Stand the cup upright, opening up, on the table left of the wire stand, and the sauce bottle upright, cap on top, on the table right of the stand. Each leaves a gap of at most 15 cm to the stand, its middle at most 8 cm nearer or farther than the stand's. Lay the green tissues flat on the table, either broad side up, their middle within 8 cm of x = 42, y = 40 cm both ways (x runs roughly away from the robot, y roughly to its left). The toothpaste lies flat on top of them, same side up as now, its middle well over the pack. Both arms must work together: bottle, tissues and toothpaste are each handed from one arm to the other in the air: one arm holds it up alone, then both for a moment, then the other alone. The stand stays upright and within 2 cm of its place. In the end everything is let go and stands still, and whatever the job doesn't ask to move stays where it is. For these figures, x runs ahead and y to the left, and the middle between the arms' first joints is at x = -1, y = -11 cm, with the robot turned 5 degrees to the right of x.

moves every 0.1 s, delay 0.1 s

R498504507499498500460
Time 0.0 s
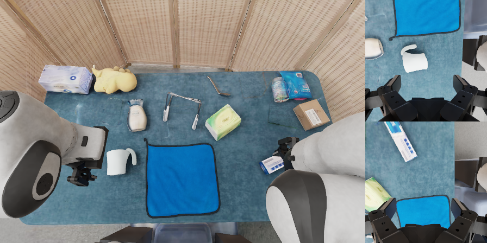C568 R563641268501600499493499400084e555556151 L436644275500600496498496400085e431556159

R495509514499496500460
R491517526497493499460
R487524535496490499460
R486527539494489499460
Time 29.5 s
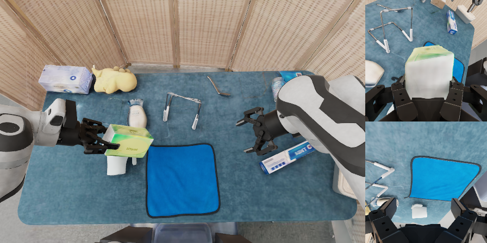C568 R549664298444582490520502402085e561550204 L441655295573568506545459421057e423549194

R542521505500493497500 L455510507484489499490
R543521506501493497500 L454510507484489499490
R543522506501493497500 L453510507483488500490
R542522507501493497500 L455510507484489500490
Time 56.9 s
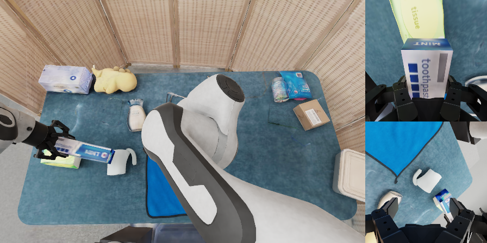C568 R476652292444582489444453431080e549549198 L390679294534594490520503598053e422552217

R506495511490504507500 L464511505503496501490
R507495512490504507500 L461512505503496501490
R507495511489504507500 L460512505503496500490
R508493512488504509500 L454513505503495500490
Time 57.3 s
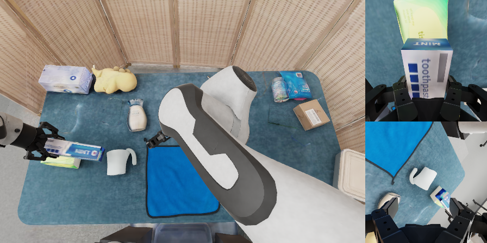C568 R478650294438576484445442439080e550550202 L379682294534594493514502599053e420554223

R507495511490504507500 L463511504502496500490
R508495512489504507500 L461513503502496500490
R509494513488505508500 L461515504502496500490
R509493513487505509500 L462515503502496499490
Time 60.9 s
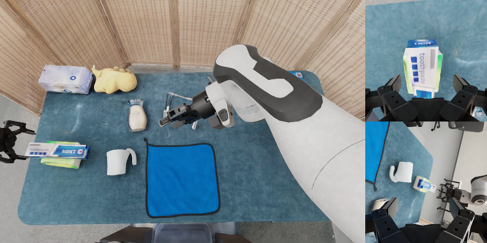C568 R485647304417547472458412476080e556555220 L353682297534594502504496600085e413560232

L500481495495499499500
L500481495496499499500
L499481495496500499500
L500484494496500499500
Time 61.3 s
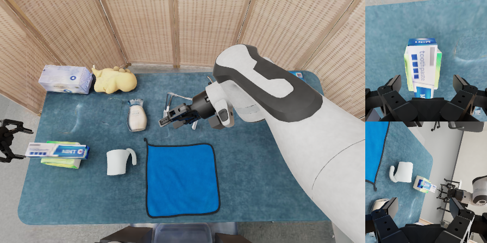C568 R485647304417547472458412476080e556555220 L352679297534594502504496600085e413560231

L500487494495499499500
L501490494495499499500
L501491494495499499500
L501491494496500500500
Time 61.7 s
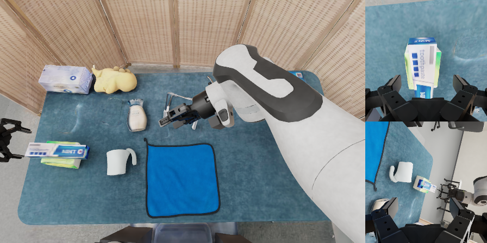C568 R485647304417547472458412476080e556555220 L352678296534594502504497600085e413559230

L501491494496500500500
L500492496497500500500
L501494498
L501497499
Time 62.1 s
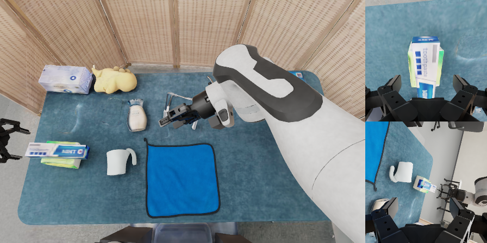C568 R485647304417547472458412476080e556555220 L352676295534594499504499600085e413559230

hold
hold
hold
hold
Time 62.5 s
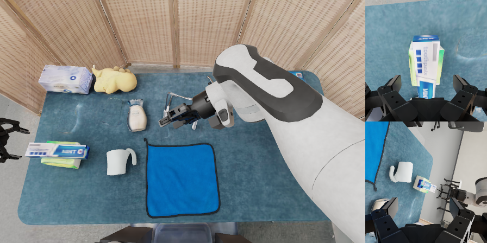C568 R485647304417547472458412476080e556555220 L353676295534594498505500600085e414559230

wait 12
L506502505500503500500
L513504509501506501500
L525507516502511502500
L535509522502515503500
L536509523503516503500
L537509524504517504500
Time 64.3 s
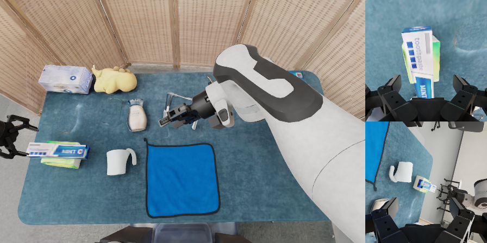C568 R485647304417547472458412476080e556555220 L362678300533594495516500599085e416559231

L536508523504518504500
L535507521505518504500
L536506522505518503500
L537506522505518503500
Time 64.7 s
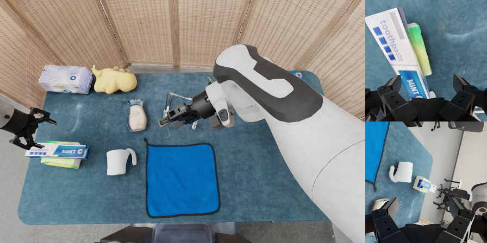C568 R485647304417547472458412476080e556555220 L373681308529595491533499594085e420559233

L536506522505518503500
L537507523505518504500
L537507523505518504500
L536508523505518503500
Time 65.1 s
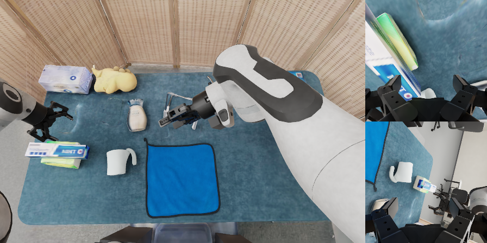C568 R485647304417547472458412476080e556555220 L387683315525596489551497586085e423559234

L536509524505518503500
L535510524504519503500
L534511524504518504500
L534511526504518504500
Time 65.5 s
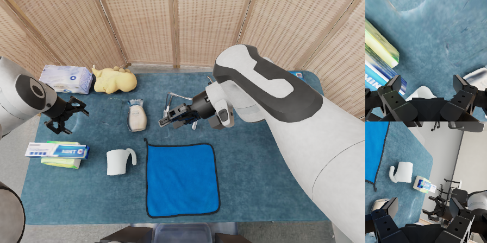C568 R485647304417547472458412476080e556555220 L398685320521597488564496577085e427560236

L535511529504518504500
L533511530504518503500
L533511532504518503500
L533511533504519503500
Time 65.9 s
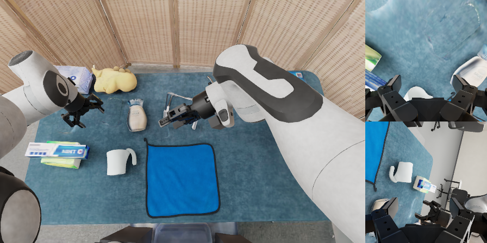C568 R485647304417547472458412476080e556555220 L410687327516598487577496564085e430561239

L532511532504518504500
L534511533504519504500
L535512534504519503500
L535511534504518503500
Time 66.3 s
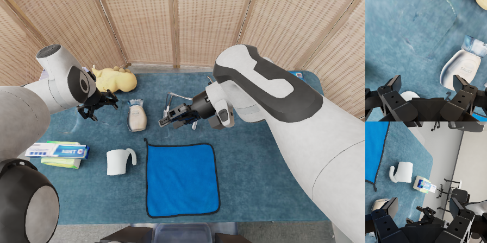C568 R485647304417547472458412476080e556555220 L423690334510599487588497547085e435564243

L535512534504518503500
L535512534505518503500
L533512533504518503500
L523509527504513502500
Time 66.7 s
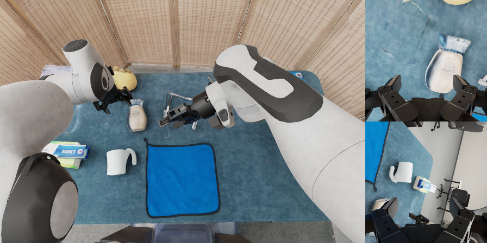C568 R485647304417547472458412476080e556555220 L434692341505599488595499531085e438568247

L518511525503511501500
L514512522503509501500
L513512521503509501500
L513512520503508501500
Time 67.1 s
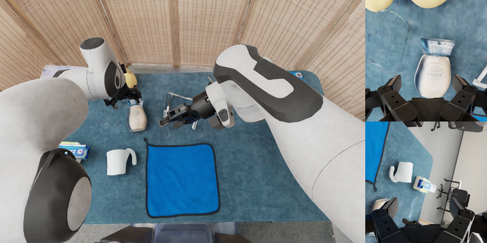C568 R485647304417547472458412476080e556555220 L438695345503599489597500523085e441570249

L513511518503507501500
L510509516502505500500
L506509514502504500500
L504509513502503500500
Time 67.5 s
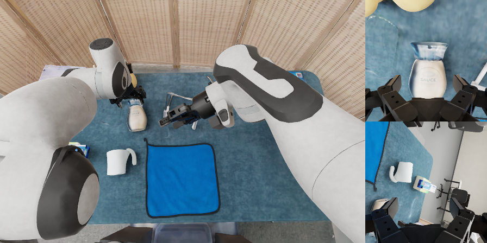C568 R485647304417547472458412476080e556555220 L441697346502599489598500519085e442572251

L502510512502503500500
L503511511502502500500
L503510511502502500500
L503508511502502500500
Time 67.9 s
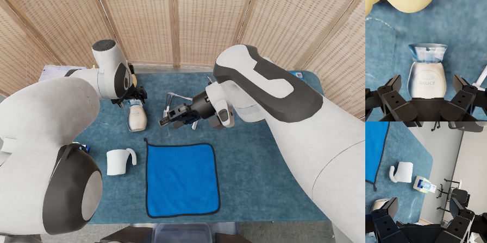C568 R485647304417547472458412476080e556555220 L442699347501599489598501518085e442573253

L502505510
L502503510
L502502510
L502502510
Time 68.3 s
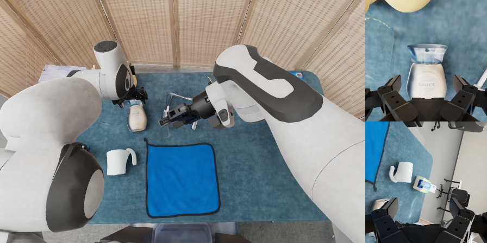C568 R485647304417547472458412476080e556555220 L442700347501599489599501517085e443574253

L501502508
L500502506
L499502503
L499501501
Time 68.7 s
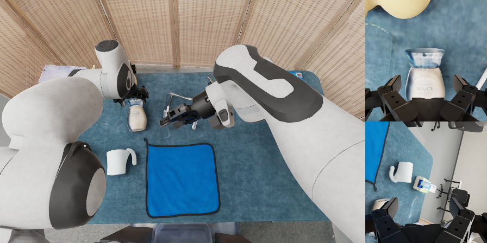C568 R485647304417547472458412476080e556555220 L442701350501600491599501516085e443575254

hold
hold
hold
hold
